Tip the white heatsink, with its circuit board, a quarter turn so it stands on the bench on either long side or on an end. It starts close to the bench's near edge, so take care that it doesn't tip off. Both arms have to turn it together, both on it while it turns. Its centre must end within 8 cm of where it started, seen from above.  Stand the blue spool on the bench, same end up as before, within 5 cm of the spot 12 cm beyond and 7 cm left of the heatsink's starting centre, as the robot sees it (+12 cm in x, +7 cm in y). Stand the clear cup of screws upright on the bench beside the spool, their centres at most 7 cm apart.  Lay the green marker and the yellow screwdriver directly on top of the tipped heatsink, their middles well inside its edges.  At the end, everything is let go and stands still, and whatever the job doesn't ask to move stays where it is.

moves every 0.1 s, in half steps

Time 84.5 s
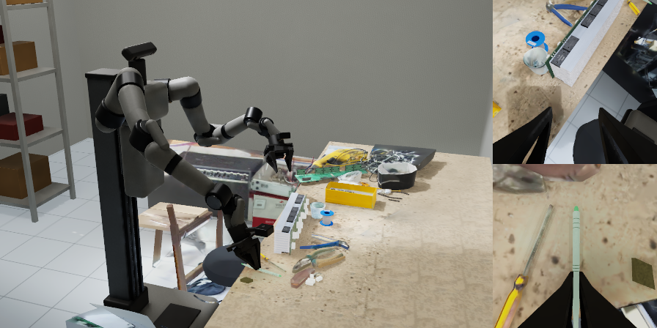C521 R510711591546584471446500416006e425620630 L535679705518567428403499474048e458668786

R505464504498498499494
R502448501497496501494
R501440503496486500494e488448497
R504440511493476501494e487442499
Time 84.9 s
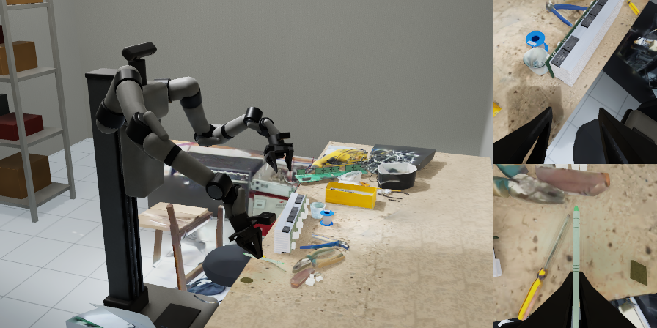C521 R510703594548584474453499412006e424614629 L535679705518567428403499474048e458668786

R514440522493468497494
R521438525492464494494
R515450529490462498494
R512458530489464499494
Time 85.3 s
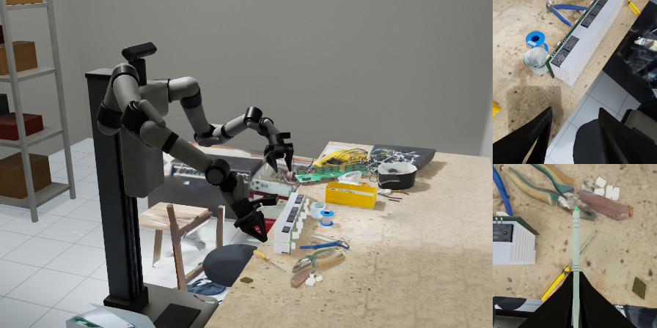C521 R515693601556581483477496403006e421606628 L535679705518567428403499474048e458668786

R511470529492470498494
R509476522495478497494
R506484516494482499494
R508484517494482499494
